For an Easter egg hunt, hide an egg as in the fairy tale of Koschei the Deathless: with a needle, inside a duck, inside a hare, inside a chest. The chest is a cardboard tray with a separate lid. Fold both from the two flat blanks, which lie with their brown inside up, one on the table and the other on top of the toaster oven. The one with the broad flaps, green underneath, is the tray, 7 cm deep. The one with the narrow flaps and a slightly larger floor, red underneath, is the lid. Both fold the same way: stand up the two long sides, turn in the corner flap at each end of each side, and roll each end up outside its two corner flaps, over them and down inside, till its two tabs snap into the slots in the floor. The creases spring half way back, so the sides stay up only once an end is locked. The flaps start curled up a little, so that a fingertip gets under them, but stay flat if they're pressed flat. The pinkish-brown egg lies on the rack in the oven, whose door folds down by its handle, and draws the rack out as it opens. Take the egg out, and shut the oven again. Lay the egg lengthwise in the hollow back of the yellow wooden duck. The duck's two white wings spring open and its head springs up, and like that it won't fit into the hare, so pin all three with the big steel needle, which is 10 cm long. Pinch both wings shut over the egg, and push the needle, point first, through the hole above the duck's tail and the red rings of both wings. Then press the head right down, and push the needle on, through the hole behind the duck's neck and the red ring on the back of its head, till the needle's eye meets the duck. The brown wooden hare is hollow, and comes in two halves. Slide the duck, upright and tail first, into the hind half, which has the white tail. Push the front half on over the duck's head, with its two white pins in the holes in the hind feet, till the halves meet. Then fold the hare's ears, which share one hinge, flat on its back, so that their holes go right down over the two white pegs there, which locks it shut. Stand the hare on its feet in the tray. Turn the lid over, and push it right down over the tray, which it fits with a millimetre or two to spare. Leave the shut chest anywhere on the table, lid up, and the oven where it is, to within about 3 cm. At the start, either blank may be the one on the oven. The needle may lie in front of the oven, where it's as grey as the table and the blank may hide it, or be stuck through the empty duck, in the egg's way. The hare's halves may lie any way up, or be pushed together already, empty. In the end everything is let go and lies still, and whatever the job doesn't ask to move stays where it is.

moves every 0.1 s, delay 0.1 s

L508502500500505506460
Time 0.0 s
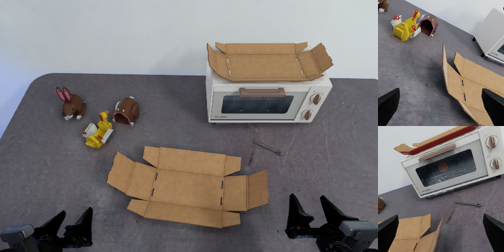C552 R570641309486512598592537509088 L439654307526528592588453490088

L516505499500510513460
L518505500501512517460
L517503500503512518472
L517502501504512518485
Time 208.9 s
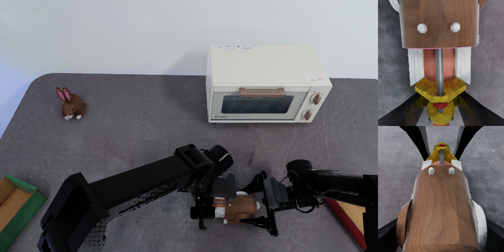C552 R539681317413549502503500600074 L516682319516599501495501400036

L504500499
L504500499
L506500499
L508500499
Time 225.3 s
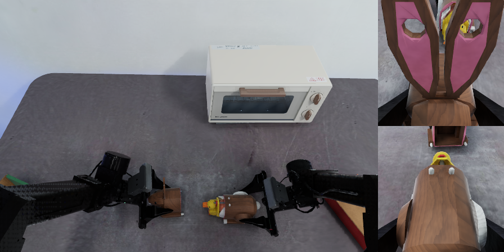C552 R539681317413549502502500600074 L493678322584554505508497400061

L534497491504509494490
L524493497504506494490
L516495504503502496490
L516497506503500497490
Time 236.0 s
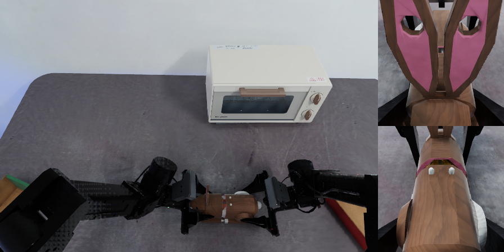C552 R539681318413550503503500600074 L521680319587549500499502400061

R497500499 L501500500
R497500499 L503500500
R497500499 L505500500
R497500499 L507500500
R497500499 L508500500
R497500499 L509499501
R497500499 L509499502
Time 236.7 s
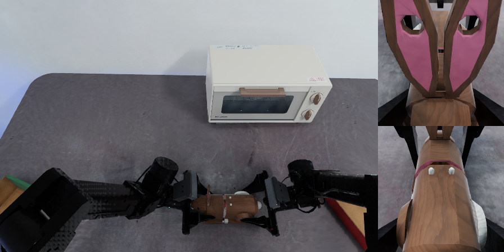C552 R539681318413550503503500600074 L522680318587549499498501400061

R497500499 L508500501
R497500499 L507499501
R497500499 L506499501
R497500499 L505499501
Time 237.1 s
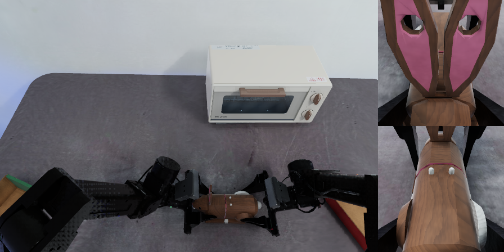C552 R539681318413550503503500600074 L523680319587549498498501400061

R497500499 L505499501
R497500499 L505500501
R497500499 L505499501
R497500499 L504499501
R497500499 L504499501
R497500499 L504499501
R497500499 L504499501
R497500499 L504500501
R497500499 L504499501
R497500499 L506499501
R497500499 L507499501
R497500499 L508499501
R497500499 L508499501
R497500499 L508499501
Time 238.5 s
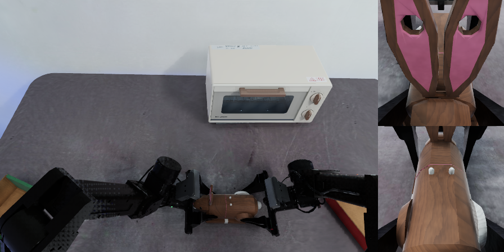C552 R539681318413550503503500600074 L523680319587549498498500400061

R497500499 L508499501
R497500499 L508499501
R497500499 L508499502
R497500499 L508498501
R497500499 L508498501
R497500499 L508498502
R497500499 L508498502
R497500499 L508498501
R497500499 L508498502
R497500499 L508499502
R497500499 L508498501
R497500499 L508498502
R497500499 L505498502
R497500499 L502498502
R497500499 L502499502501499499517
R497500499 L502499502501499499517
R497500499 L502499501501499499514
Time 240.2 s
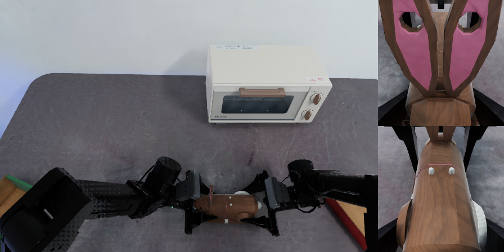C552 R539681318413550503503500600074 L523681318587550498498500400069

R497500499 L505492505503499498500
R497500499 L505492507503499498500
R497500499 L504493507502498498500
R497500499 L504493506502499498500
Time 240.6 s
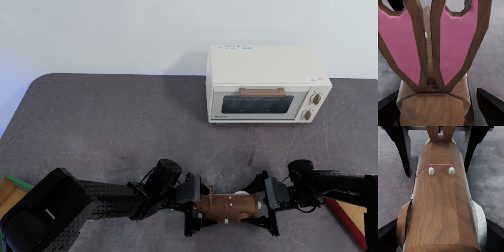C552 R539681318413550503503500600074 L523682317586551497497499400077

R497500499 L492482505502499498500
R497500499 L481472505502500498500
R497500499 L479461505503501498500
R497500499 L483458502503502498500
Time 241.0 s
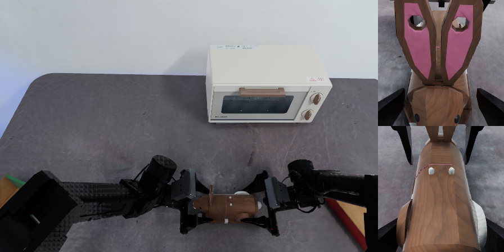C552 R539681318413550503503500600074 L519677318586552499500499400077

R497500499 L489456499502503498500
R497500499 L493454501502503498500
R497500499 L497469500502503498460
R497500499 L499484500502502497460
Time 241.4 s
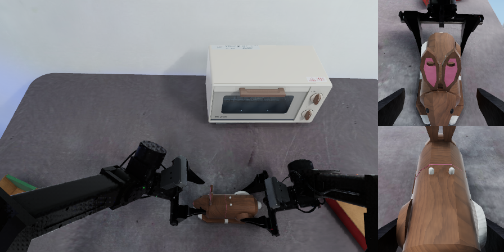C552 R539681318413550503503500600074 L514663319585552499499500400070

R497500499 L501493500501502497460
R497500499 L502492501502502497471
R497500499 L502491502502502497484
R497500499 L502491502503502497495
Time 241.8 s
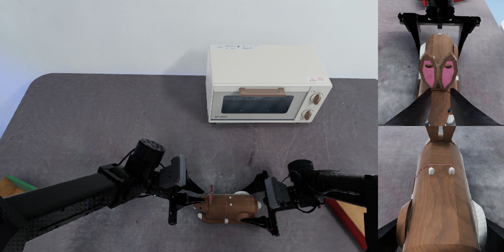C552 R539681318413550503503500600074 L514662318585553498498499400019

R497500499 L502493502502501497500
R497500499 L501495501
R497500499 L501496501
R497500499 L508498500500500501500
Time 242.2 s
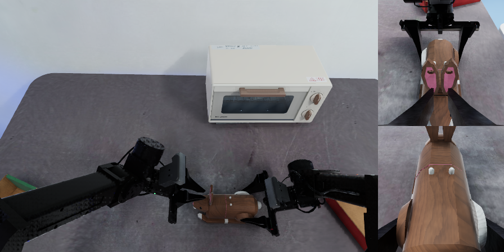C552 R539681318413550503503500600074 L514660318586550498497501400017

R497500499 L517499500
R497500499 L521502499500499508500
R497500499 L520505500500498513500
R497500499 L518509500500498516500
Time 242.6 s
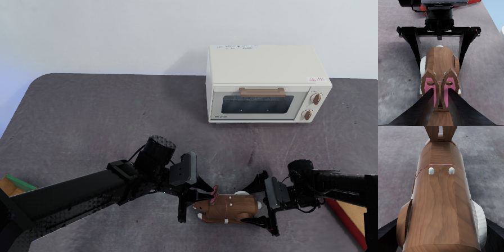C552 R539681318413550503503500600074 L521659318584554498496502400017

R497500499 L516514499500499518500
R497500499 L513518499500499519500
R497500499 L509518499500499518500
R497500499 L505515499500499514500
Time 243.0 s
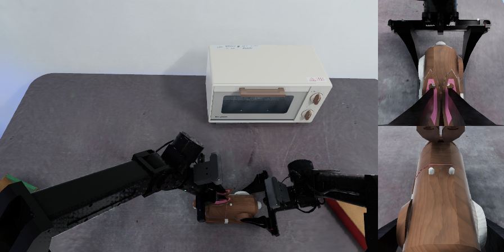C552 R539681318413550503503500600074 L528663318571570499497501400017

R497500499 L502514499500499511500
R497500499 L501513499500499510500
R497500499 L500513499500500510500
R497500499 L500513499500500509500
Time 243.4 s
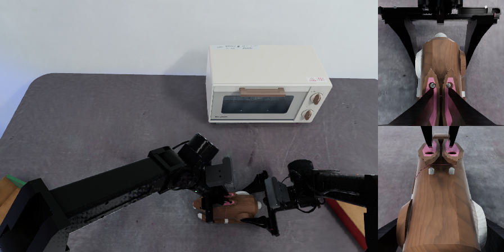C552 R539681318413550503503500600074 L530666318562579499497501400017

R497500499 L500512499500500509500
R497500499 L499511499500500506500
R497500499 L498510499500500504500
R497500499 L498508500
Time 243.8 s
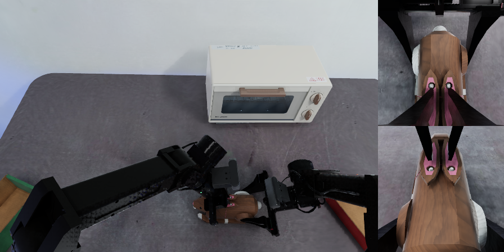C552 R539681318413550503503500600074 L530669318556583499497501400017

R497500499 L498507500
R497500499 L498507500
R497500499 L499506500
R497500499 L498506500
R497500499 L498506500
R497500499 L499506499
R497500499 L499505499
R497500499 L498505499
R497500499 L498505499
R497500499 L498505499
R497500499 L498504499
R497500499 L498504500
R497500499 L498505500
R497500499 L498505499
R497500499 L498504499
R497500499 L498504499
R498500499 L498495499
R499500500 L498485499
L498476499
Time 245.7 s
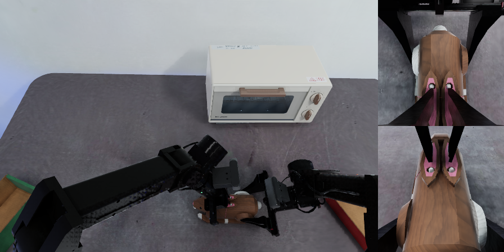C552 R539681318413550503503500600074 L530669318554584499497501400017

L500468500
R499500500500500500514 L487475497500493498527
R499500500500500500514 L472485494499485499527
R498499500500500501512 L477491497499486499516
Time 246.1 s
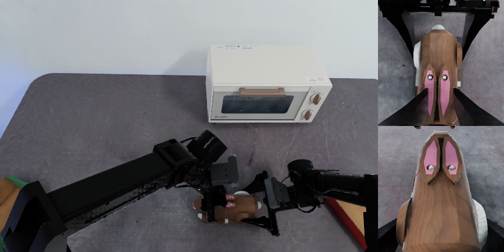C552 R541683317416554503503500600080 L526664316551586501502500400034

R492486500500500509500 L478491499499485499500
R491485501501500509500 L472491497499483499500
R493487501501500508500 L478490499499486499500
R505482501500500506500 L478490499499486498500
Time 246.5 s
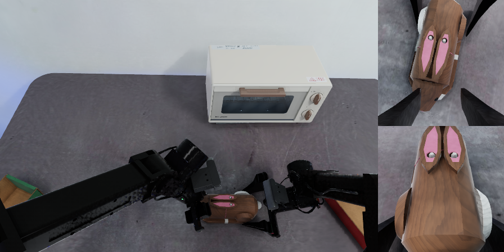C552 R541683317416555502503500600087 L515663314547588509520499402043

R517478500500500504500 L472492496499483499500
R515483498 L478491498500486498500
R515484495 L478491499500485498500
R520480497 L472492497499482498500
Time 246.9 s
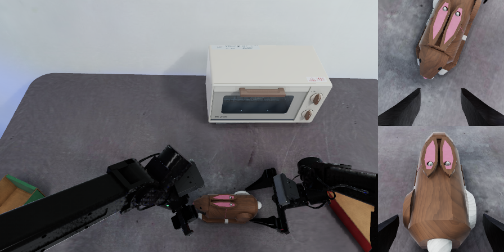C552 R545677318415552502503500600087 L505663312543589515537498407043

R516484498 L478491498499486498500
R515492492496505498460 L477492498499486498500
R518498488493510494460 L470493495498483499500
R515499492493509494470 L476492497499486499500
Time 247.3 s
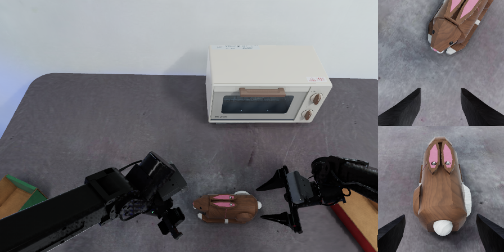C552 R552673316415553505507502600064 L494663310539590521553496415043

R515500492492510494489 L476493497499485499500
R519500490491513494500 L470494495499482499500
R515500492493510495500 L476493497500486499500
R514500492493510495500 L476493497500485498500
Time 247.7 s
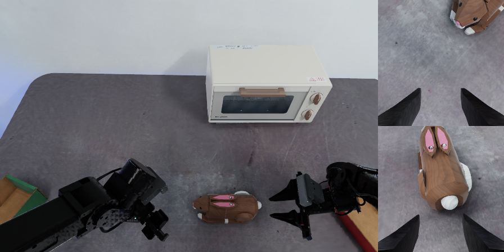C552 R559672313421561512521509597044 L483663308532591526568496427043

R518499491492513494500 L470494495499483498500
R515499493493511495500 L476494496499486499500
R514500492493511496500 L475494496499485499500
R517500491492514495500 L470494495499482499500
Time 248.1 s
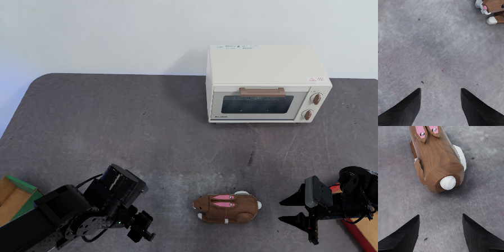C552 R564672310428567517536515592044 L473662306527592529580496440043

R514499493494511496500 L475494496500486499500
R514500493494511496500 L475495495500486499500
R517500491493514495500 L469495494499483498500
R514499493495511496500 L475495496500486499500
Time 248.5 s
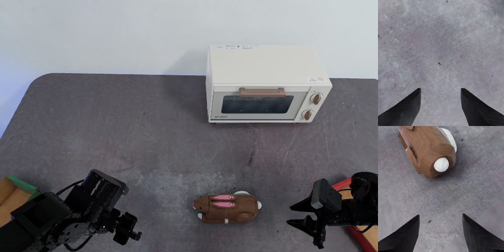C552 R570672308435573522551519584044 L462662304520593532590496457043

R514499493495512496500 L475495496500485499500
R517499491494514496500 L469495494500482499500
R513500493495511497500 L475495495500486499500
R512500494495511497500 L477495495500487499500
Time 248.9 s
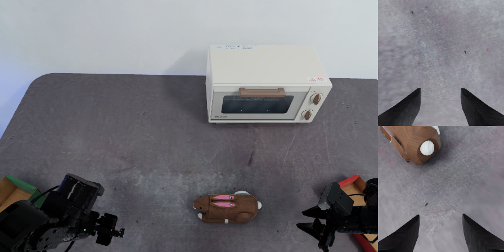C552 R576672305444578527565521573044 L451662301512594533597496475043

R513499494495512497500 L476495496501486498500
R513499494496512497500 L476495495501486498500
R508500496497508498500 L486495497501492499500
R507499497498506498500 L489495498501493499500
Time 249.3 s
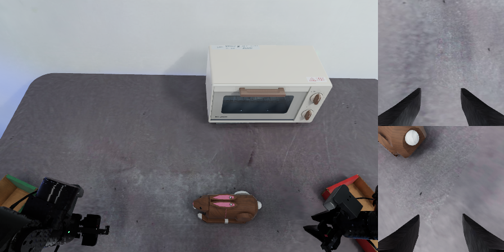C552 R580672303451582530575522563044 L442662299507594533599496490043

R507499497499506498500 L488495499501493498500
R507499497499506499500 L488495499502493498500
R506499498499505499500 L491496498502495498500
R505499498499505499500 L493495498502496499500
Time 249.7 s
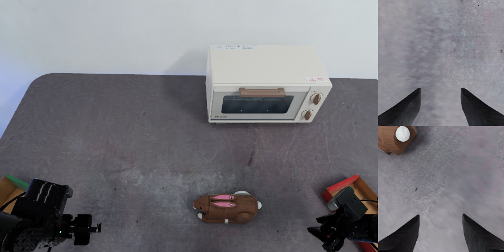C552 R583672301455583532580522557044 L438662299504595532600496499043

R504499498499504499500 L494495499502496499500
R504499498499504499500 L494495499502496499500
R505499498499504499500 L493495500502496499500
R504499499499503499500 L494496500502496499500
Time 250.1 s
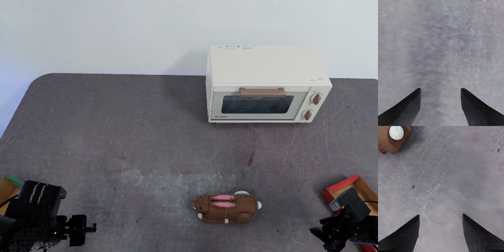C552 R584671301457584532583522552044 L435662298502595532600497504043

R502500500 L498496501503498499500
L500495501503499498500
L501495501503499498500
L501495501
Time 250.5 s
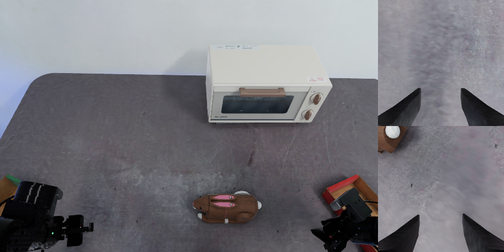C552 R585672300458585532584522550044 L433662297501595532600497507043

L502495501
L501497501
L501497501
L500498501
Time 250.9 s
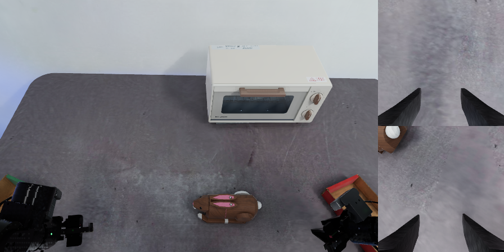C552 R585671300458585532584522550044 L434661297502594533600495506043

hold
hold
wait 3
R508499497499507498500 L485500497499493501500
R515499493497514496500 L471500494498486501500
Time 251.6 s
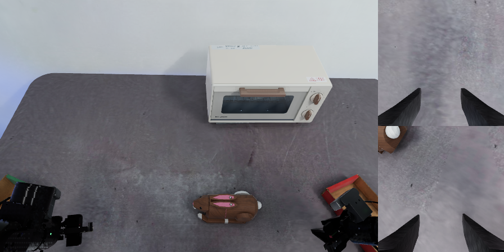C552 R585671300459585533584522549044 L433661298502594534599495509043

R513500493496512497500 L476500493498489501500
R513501493496513497500 L476500492498489500500
R516500491496516497500 L469500491498486500500
R513500493496512498500 L476501493498489501500
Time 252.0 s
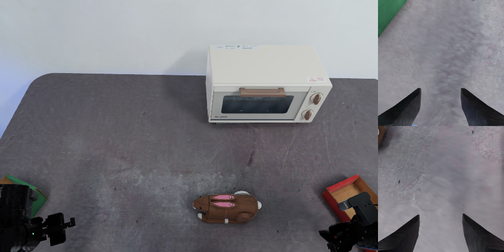C552 R591671298469588536592519533044 L422660295495595532596495528043

R513501493496513497500 L476501493498490500500
R516500492496516497500 L469500491497486500500
R513500494497513497500 L476501493498490500500
R513500494498513497500 L477501493498490500500
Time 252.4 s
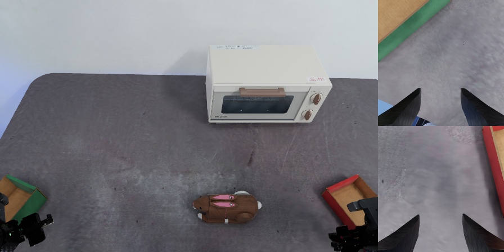C552 R596671295478590537597517516044 L411660293489595529589496546043

R516500492497516497500 L470501492498486500500
R514501493498513497500 L476500494498489501500
R514501493498513497500 L475500495499489501500
R517500492498516497500 L468500493498486500500
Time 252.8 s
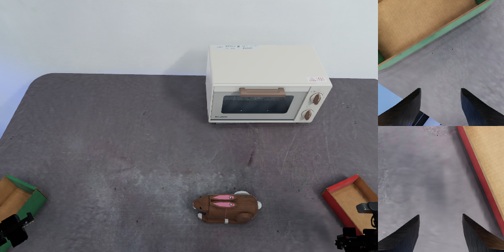C552 R600670293488592538599514498044 L401660290485596525580497560043

R514499494498513497500 L475500495498489500500
R514500494498513497500 L475500494499489500500
R516500493498516496500 L469500492499485500500
R514500494499513497500 L475500495499489501500
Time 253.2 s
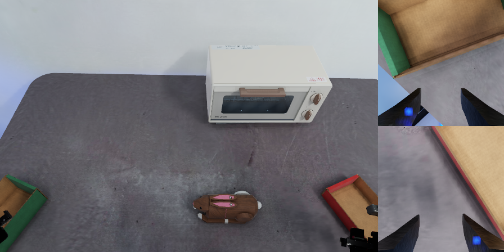C552 R605670290497593537598511481044 L390660287481596520567498574043

R515499494499514497500 L475500495499488501500
R517499492499517496500 L469500492498484500500
R514499494499513496500 L474501493498487500500
R514500494500514497500 L475507495499488500500
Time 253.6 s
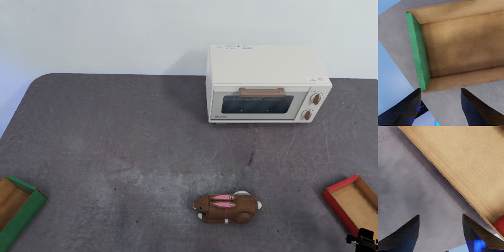C552 R610670288507593536593507463044 L379660285478596515553499585043

R517500493500516496500 L471513495499487500500
R515499494500513496500 L475511496499489501500
R516498493500515496500 L487504498499494501500
R518499491500518496500 L496501499
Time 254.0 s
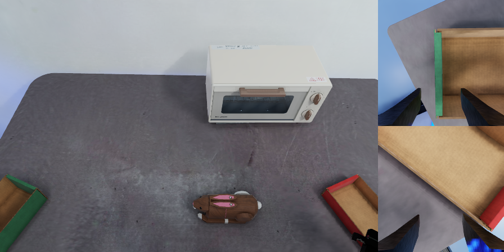C552 R615670286516593534585504448044 L371664284477597511541500591043

R521499490500521495500 L499501499
R522498490501522494500 L499501498
R523498490501522494500 L499501498
R523498490501522494500
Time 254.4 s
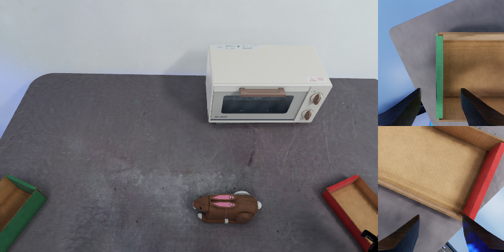C552 R621669282528591529570501429044 L370663284476597510540500592043

R522499491502521494500
R520499492502519495500
R516499493501515496500
R513501495501511496500
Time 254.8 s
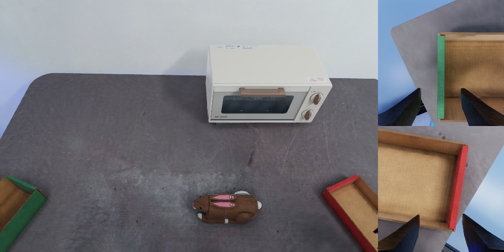C552 R628669280539589524552501414044 L370664283476597510539500592043

R512503497501508496500
R511503497500507497500
R511503498500507497500
R511503497500507497500
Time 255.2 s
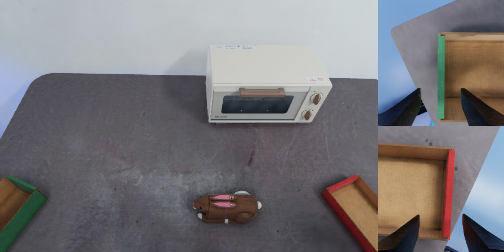C552 R631671279542588521543501410044 L370664283476597510539500592043

R511503498501506497500
R508501498500504497500
R506499498500503497500
R504499498
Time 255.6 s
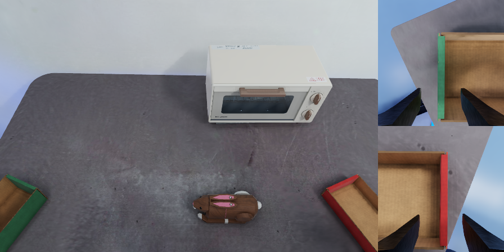C552 R633672278545587520539501408044 L370664283476597510539500592043

R504499499
R504499499
R504498499
R502499499
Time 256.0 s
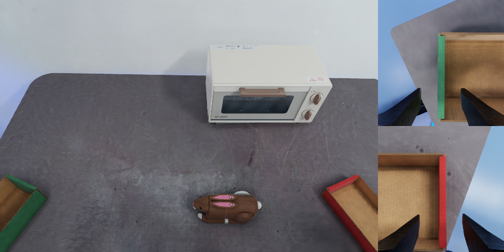C552 R633672278546587519538501407044 L370664283476597510539500592043

hold
hold
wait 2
R504509502 L498509502
R508515503 L496515502
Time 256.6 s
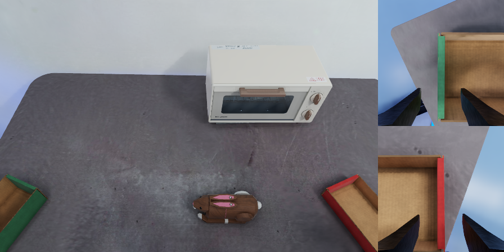C552 R634672278547586519537500407044 L370664283476597510539500592043

R509516504 L495517503
R507508503 L496510502
R506506502 L497509502
R505507502 L498510502
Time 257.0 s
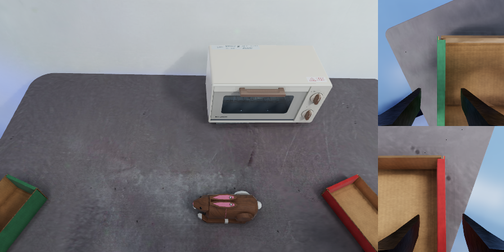C552 R636677279547586519537500407044 L368669284476597509539501592043

R505509502 L498510501
R505507501 L498508501
R504506501 L498508502
R504507502 L498508501
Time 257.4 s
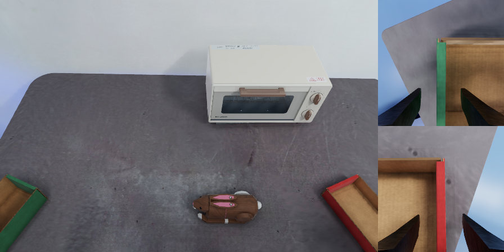C552 R638680280547586519537500407044 L368672284477597509539501592043

R504507502 L498508501
R503504501 L499506501
R501502501500499500460 L500503500500500501460
R500501500500499501460 L500502500500500501460
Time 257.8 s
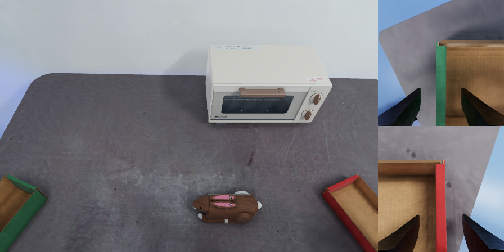C552 R639682280547586519537500407037 L367674285476597509539501592037

R499501500500499501470 L500501500500500500471
R499500500500499500489 L501501501500500500490
R499500500500499500492 L501502501500500500493
R499501500500499500492 L501502500500500500493
